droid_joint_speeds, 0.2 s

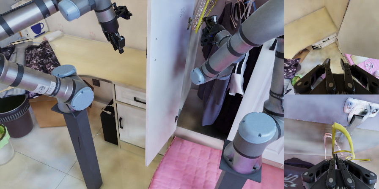R joints -38 -105 -133 65 76 -98, 504 -118 505, 79 61 12, -16 1 99, 5. L joints -119 -43 -123 -89 89 -3, 139 205 446, 22 -13 -97, -45 -89 2, 41. Camera -686 -273 974, 70 30 -65, 40 -92 0

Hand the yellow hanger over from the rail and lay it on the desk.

[0.05, 0.13, -0.11, -0.10, 0.00, 0.08, 1.00, -0.18, 0.08, -0.04, 0.04, 0.00, -0.08, 0.54]
